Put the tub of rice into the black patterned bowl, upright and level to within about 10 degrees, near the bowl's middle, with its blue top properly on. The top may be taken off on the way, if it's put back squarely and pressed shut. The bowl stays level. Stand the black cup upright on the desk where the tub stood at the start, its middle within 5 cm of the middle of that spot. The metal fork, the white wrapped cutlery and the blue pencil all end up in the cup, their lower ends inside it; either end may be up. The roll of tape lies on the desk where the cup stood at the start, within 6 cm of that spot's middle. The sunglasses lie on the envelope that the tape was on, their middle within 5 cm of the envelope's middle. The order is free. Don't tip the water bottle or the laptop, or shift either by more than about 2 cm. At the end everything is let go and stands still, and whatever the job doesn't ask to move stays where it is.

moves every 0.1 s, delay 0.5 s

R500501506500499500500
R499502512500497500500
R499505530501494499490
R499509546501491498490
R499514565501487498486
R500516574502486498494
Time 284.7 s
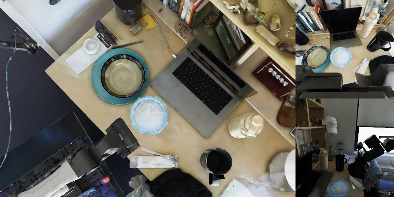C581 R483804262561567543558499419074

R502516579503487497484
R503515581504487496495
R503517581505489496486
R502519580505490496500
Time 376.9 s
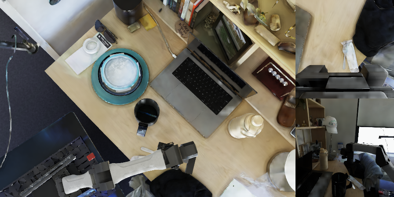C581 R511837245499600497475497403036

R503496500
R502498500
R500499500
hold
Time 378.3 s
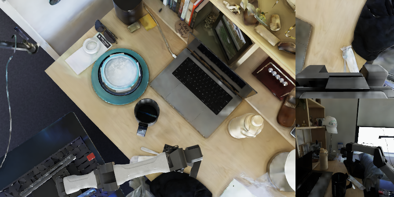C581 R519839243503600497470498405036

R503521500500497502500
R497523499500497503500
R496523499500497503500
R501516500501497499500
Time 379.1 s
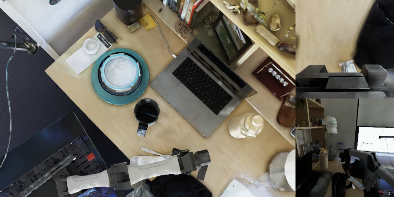C581 R525856240498600496469496405036

R508504501501497496500
R508503501501498496500
R508504501501498496500
R508504501501497496500
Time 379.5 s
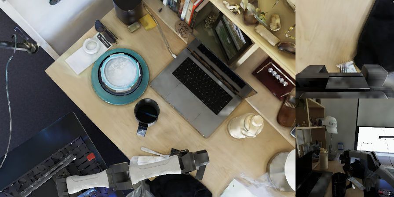C581 R524858239496600496470495405036

R507504501501498496500
R507504501501498497464
R507504501501499497464
R507504503502500498478
R506504504501500498482
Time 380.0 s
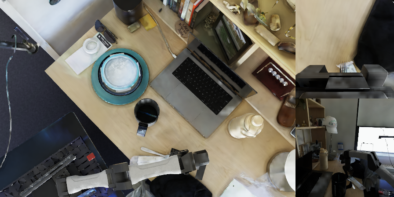C581 R524858239497600496470495405036

R505504504501500498482
R505503503501500498482
R505500503
R505496503
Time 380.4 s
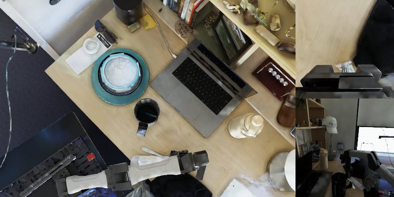C581 R525858239498600496472496404019

R504485503
R502475503500500497490
R490466501498500498490
R479461500496501499490
R474454499495501497490
R477445500495501493490
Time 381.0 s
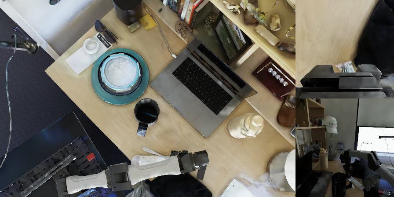C581 R527858239501600497472497404019

R482448503496501492490
R485458503496501494490
R485474501497502499490
R481486498497502504490
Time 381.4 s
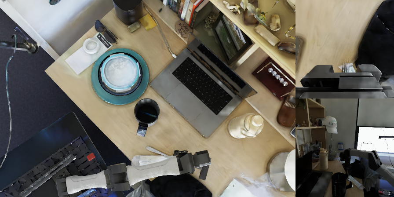C581 R529854239508600497472499404019

R479490497497502506490
R478490497497502506490
R478490498498502506490
R478489498498502506490
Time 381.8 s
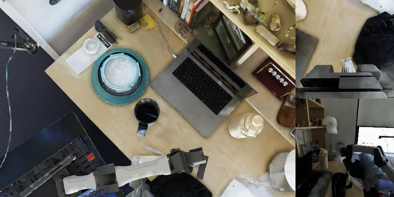C581 R529842240521598495473501404019

R480487499498502506490
R482487499499501505490
R485490499499500504490
R491494498499500503490
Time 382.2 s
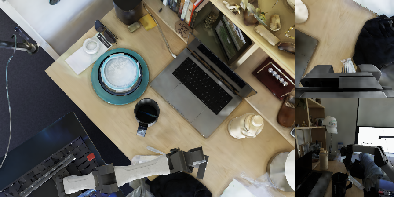C581 R529842240522597494473500404019

R495498498
R498502499
R501502500
R502503500
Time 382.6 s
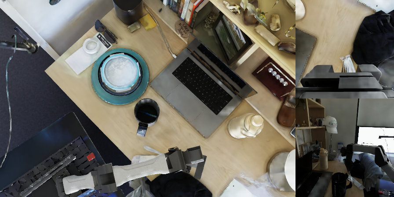C581 R526840240519598492471498404019

R503503500
R502505500
R502505500
R502505500
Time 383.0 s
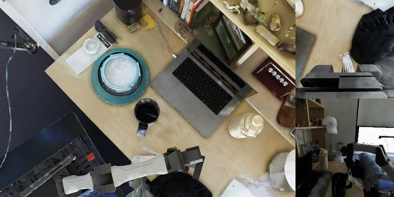C581 R524838240516598492471497404019

R502505500
R502505500
R502504500
R501500500500497499490
R501496500500494497490
R501483500500485492490
R499471500500476488490
R498453502500469482490
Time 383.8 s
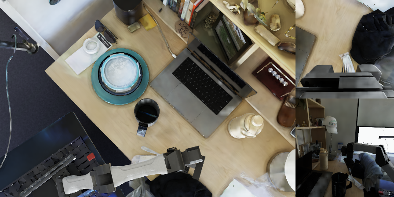C581 R524838240517598492471497404019

R502438505501464476490
R503430510503464472490
R502431514503465471490
R497431521505470470490
